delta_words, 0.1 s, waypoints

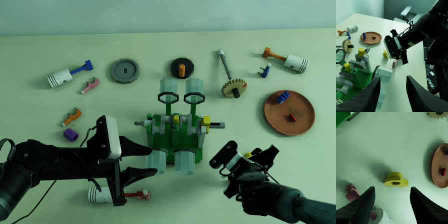R 199 789 236, 18 84 50, 67 -48 56, 54. L -49 610 188, 87 46 16, 23 -11 -97, 41. Camera 855, -1 90 44, 100 1 0

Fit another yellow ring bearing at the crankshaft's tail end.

R right 6 down 3 near 2 cw 1 tipright 1 open 1 L right 0 tipaway 0 close 1
